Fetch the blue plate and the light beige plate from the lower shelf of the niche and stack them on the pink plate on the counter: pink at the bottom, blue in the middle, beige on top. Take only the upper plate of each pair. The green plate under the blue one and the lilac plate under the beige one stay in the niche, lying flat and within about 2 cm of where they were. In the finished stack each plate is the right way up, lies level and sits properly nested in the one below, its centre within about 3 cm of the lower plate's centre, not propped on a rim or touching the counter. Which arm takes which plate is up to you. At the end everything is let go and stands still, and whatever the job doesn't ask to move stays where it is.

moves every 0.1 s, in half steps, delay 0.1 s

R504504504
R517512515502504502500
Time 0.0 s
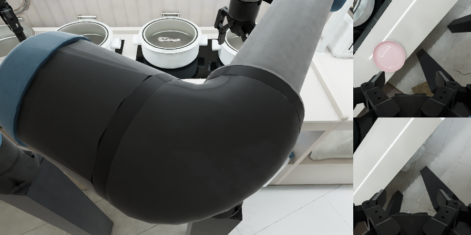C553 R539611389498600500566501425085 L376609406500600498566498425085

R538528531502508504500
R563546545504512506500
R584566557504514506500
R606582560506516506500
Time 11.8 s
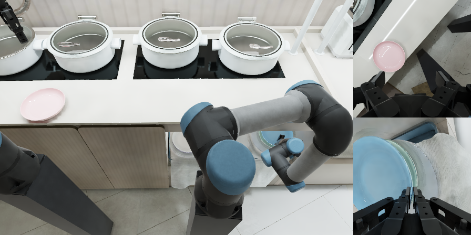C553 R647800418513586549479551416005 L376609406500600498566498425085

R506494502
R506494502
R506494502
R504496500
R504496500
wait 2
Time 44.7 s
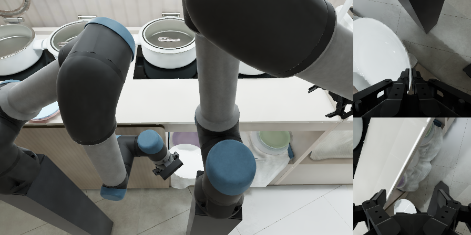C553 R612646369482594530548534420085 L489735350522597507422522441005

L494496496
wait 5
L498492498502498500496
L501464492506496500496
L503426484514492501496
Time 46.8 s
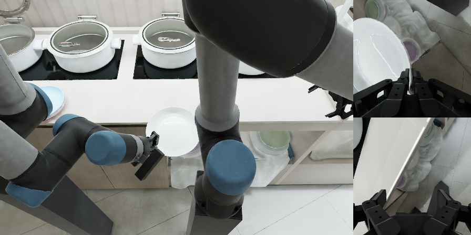C553 R612646369482594530548534420085 L478676344527584546438552441005

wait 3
L497500508498498500496
L490502531498488500496
L477504564496474500496
L460506597494458498496
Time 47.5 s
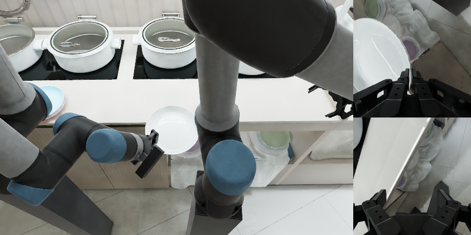C553 R612646369482594530548534420085 L477677347525585547441552438005

L444508624492446497496
L425510643492436495496
L402512657492426495496
L377512659492418493496
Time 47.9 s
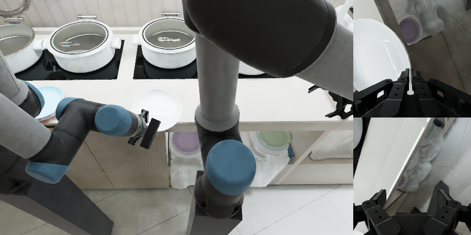C553 R612646369482594530548534420085 L464679373508587549471549418005

L356514657492412493496
L334514648494408494496
L319514635494404494496
L307512614496402494496
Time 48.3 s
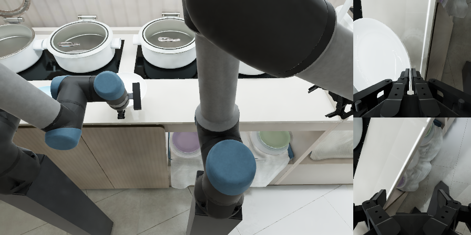C553 R612646369482594530548534420085 L440681397487588545516547413005

L302512591496402494496
L302510569498406494496
L308510547500410494496
L323508527500418496496
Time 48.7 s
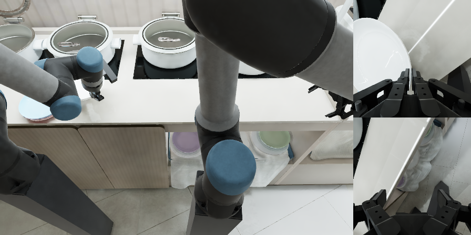C553 R612646369482594530548534420085 L400684415466590527568544442005

L341506510500424496496
L364506500500434498496
L388504493502446498496
L418502492502460500496
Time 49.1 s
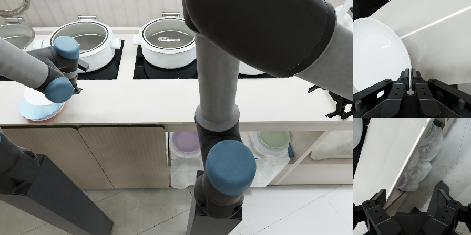C553 R612646369482594530548534420085 L376685416459590512586543472005

L450500492500476498496
L478500496500490498496
L494500500
hold
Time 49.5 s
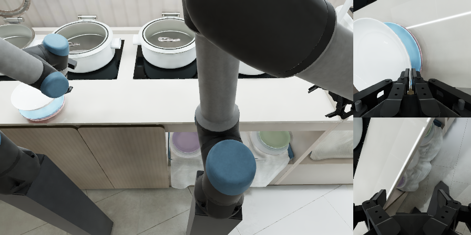C553 R612646369482594530548534420085 L368685415458591507589542485005

hold
hold
L500516500
L500554502498500502496
L496588502
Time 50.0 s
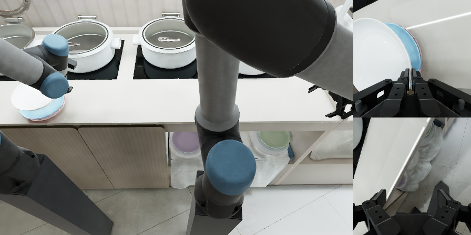C553 R612646369482594530548534420085 L368688415459591507590542485005

L492584499496500504496
L494546498
L496514498
hold
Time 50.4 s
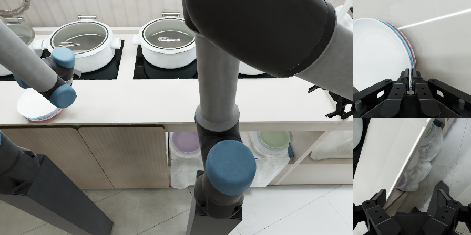C553 R612646369482594530548534420085 L367698415457590505589543484005

hold
hold
L500500500500500500540
L500500500500500500540
L500500500500500500540
